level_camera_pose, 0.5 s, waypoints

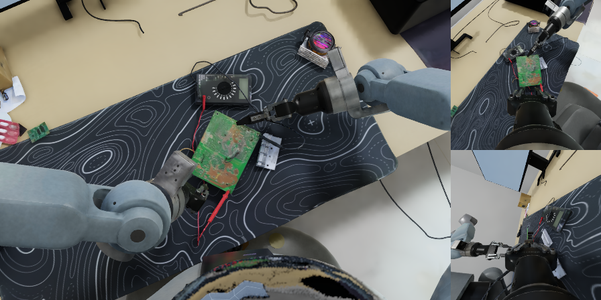R 30 945 265, -95 23 -23, 16 94 29, 2. L -55 908 135, 23 93 30, 80 0 -60, 33. Camera 1028, 0 98 21, 100 0 0
R508736316405523477516594529002 L486727284523593530580500440033

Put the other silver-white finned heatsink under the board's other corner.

R511737315405523477516595529000 L477725280528591530573500432033
